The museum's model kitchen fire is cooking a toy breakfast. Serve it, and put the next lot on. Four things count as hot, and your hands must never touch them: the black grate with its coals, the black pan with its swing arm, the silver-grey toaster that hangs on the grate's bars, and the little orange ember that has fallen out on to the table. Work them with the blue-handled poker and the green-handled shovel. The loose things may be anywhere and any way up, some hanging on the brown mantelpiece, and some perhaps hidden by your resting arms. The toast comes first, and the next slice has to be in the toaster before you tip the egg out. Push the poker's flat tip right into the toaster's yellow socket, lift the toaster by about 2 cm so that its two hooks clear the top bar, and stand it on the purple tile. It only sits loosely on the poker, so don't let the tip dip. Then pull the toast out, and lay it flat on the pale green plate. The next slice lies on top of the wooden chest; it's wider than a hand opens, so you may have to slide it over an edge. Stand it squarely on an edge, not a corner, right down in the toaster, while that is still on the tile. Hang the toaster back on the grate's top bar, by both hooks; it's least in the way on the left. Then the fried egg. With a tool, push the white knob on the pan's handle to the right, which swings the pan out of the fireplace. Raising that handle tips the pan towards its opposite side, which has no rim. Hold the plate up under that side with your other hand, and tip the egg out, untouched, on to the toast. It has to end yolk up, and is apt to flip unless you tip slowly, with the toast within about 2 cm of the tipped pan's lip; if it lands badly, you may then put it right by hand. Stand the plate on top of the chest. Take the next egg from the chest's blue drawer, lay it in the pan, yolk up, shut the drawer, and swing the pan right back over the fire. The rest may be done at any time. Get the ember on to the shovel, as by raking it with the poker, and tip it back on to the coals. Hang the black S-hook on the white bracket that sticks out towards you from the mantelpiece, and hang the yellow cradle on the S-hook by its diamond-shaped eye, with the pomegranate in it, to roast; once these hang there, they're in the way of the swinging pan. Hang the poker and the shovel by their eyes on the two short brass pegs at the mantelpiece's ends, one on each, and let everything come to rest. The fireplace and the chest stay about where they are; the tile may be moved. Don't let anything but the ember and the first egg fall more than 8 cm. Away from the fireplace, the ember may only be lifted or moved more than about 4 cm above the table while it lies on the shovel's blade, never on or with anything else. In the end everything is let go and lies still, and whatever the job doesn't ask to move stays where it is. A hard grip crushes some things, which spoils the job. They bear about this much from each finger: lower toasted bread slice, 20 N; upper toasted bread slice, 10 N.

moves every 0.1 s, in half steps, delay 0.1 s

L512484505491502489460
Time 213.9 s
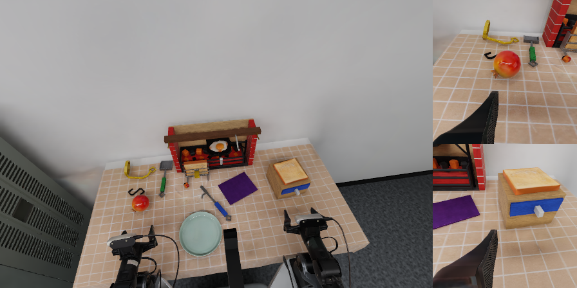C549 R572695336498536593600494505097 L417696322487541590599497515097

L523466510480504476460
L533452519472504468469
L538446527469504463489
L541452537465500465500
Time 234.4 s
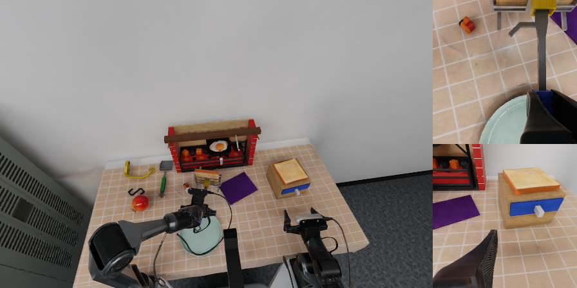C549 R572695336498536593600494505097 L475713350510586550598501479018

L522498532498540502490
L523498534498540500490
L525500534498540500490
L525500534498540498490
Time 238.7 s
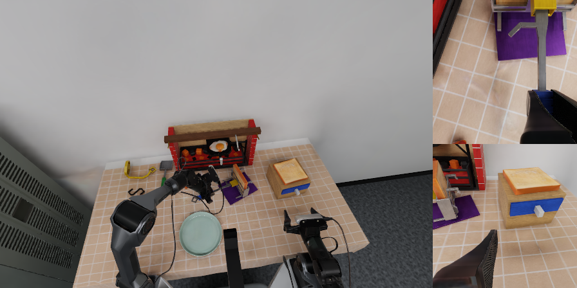C549 R572695336498536593600494505097 L487713368540590518539501408018

L506516506498496496490
L505516508498496500490
L505514508500496504490
L506512506500496506490
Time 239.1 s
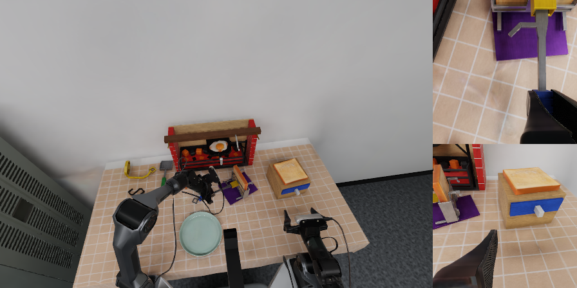C549 R572695336498536593600494505097 L488716368540590516539499408018

L506506506500496504490
L506506502
L504508502
L504508500
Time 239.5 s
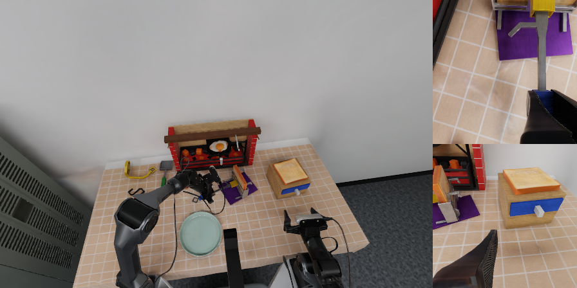C549 R572695336498536593600494505097 L488716369538591517539501408018

L504508500
L504508500
L504508500
L504508500
L502506500
L502506498
L502506498
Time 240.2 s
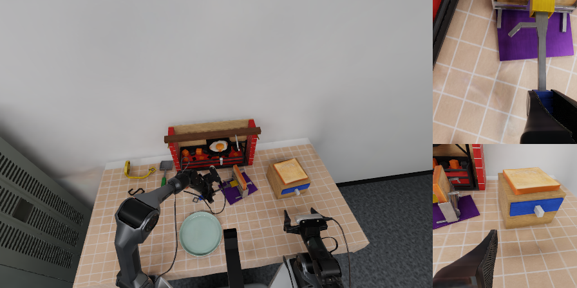C549 R572695336498536593600494505097 L488716369538591517540501408018

L502506498
L500504498
L500504498
L500504498
L500504498
L500504498
L500504498
L500504498
hold
R488480505492494503460 L481504492
R477462510481488507460 L459504485
R466448521471486506460 L444504478
R460446529467488506479 L432504473
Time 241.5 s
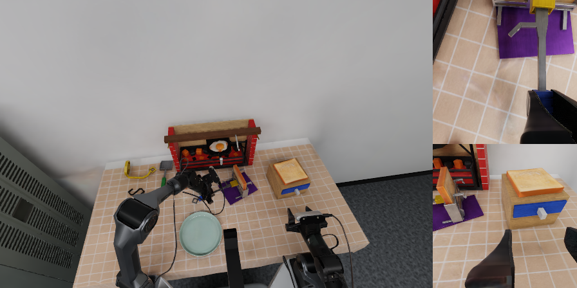C549 R570691337494541591600497508058 L486717368538591518541501409018

R455452541468484504492 L420498470500500502490
R446458548469480506500 L414494467500496502490
R436468555470480504500 L400460468506480498490
R431474561470482502500 L390424471514464495490
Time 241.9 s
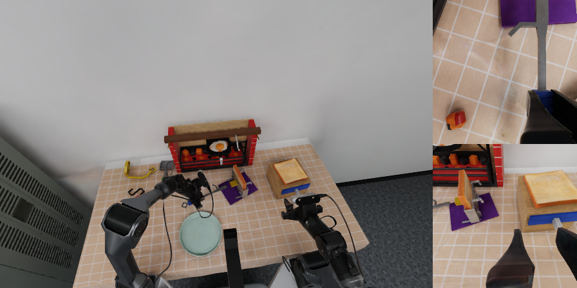C549 R563682343484555582598502518043 L474717364537591518542500409018

R421484564470484498500 L388394473521448490490
R419492568472486494500 L390384473525438486490
R406506569473486492500 L394390464525434486490
R400516569475486490500 L397398456525432484490
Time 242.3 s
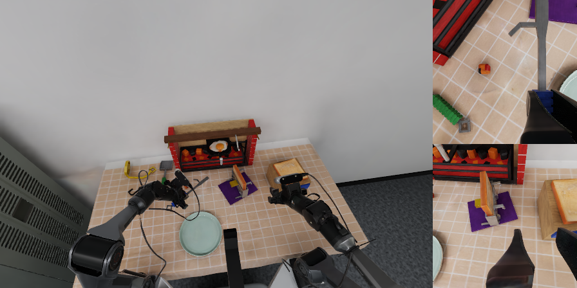C549 R549679354476567570596507527043 L457700359534586538566507425018

R392532568477488488500 L400410446527432482490
R389544566479490486500 L402420440528434480490
R403562565483492487500 L410434439530438478490
R417572562489494489500 L418444440530442478490
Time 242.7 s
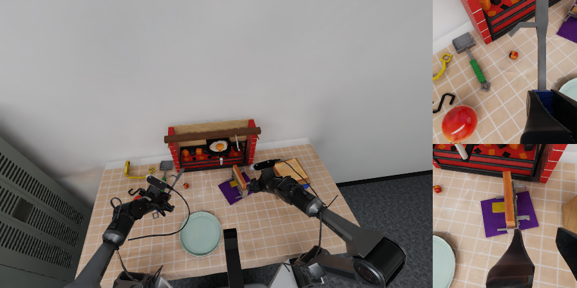C549 R532684365476577558594505532043 L441685351524575562590507456018

R446566554494496494500 L436460451525452482490
R464556547 L449470460521462486490
R480532531 L468482477515476493490
R488514519 L481490488508488499490
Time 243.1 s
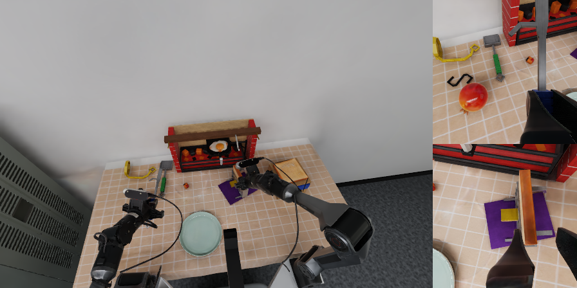C549 R523695372478581554594504534043 L432678343514564576598501481018

R495502512 L488494497504494500490
R497500508 L490496499
R497502508 L492496499
R497502508 L494496500
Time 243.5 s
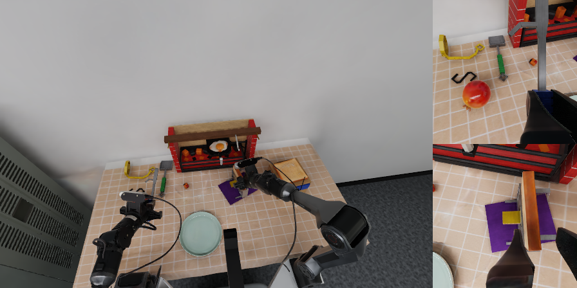C549 R522696373477581554594504534043 L430678342512562577599500485018

R497502508 L496498500
R497502508 L496498500
R497502508 L496498500
R500502506 L496498500
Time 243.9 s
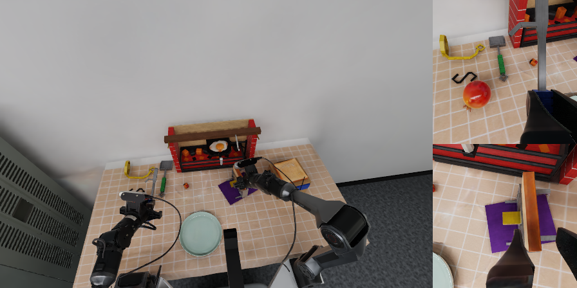C549 R522696373477581554594503534043 L430678342512562577599500485018

L496498500
L496498500
L496498500
L496498500
L496498500
R495512510502502496500 L496498500
R488522519504502494500 L496498500
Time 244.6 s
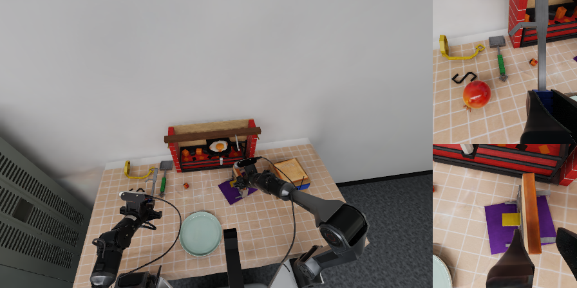C549 R522696374478581555594503535043 L430678342512562577599500485018

R489518517504502494500 L496498500
R487518515 L496498500
R489518513504498498500
R489520513
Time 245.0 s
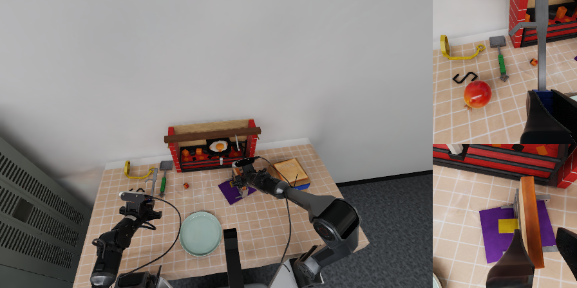C549 R522700377481580557594499533043 L430678342511562577599501485018

R491516509
R494514506
R494514506
R493514508
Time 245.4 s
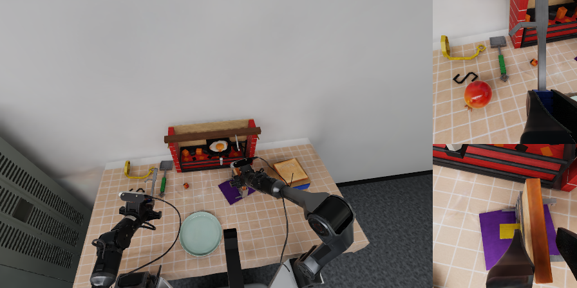C549 R520702379481579558594498534043 L430678342511562578599501485018

R493514510
R495512510
R498508506
R500504502
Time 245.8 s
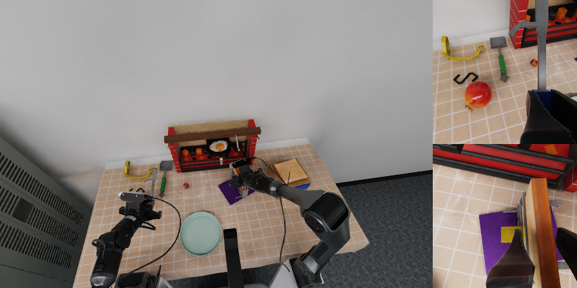C549 R519705381480580557594498534043 L430677342511562578599501485018

hold
hold
hold
R500500500500502498495
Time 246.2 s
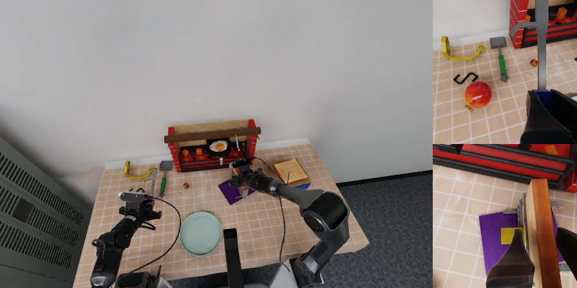C549 R519705381480579558594498534043 L430677342511562578599501485018

R500500500500502498495
R500500500498500498495
R502502498498500498495
R502502496498500498495
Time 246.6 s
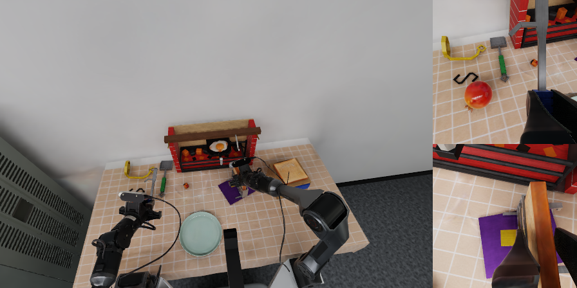C549 R519705382480579558594498534037 L430677342511562578599501485018

R502504494498502498495
R502504494498502498495
R502502496498500498495
R504504494498500498495
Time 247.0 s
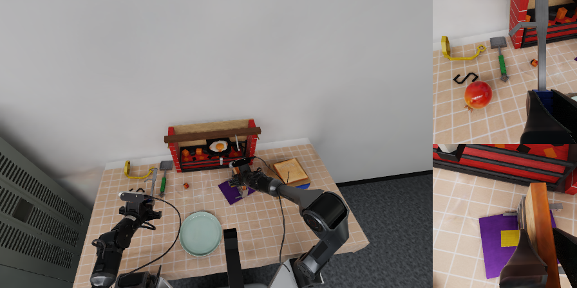C549 R519705382480579558594499534030 L430677342511562578599501485018

R502504494498500498495
R502504494498500498495
R502504494498500498495
R502504494498500498495
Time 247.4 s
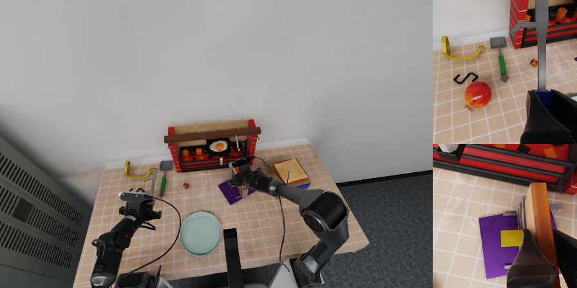C549 R519705382480579558594498534023 L430677342511562578599501485018

R502504494498500498495
R502504494498500498495
R502504494498502498495
R504504496498502498495
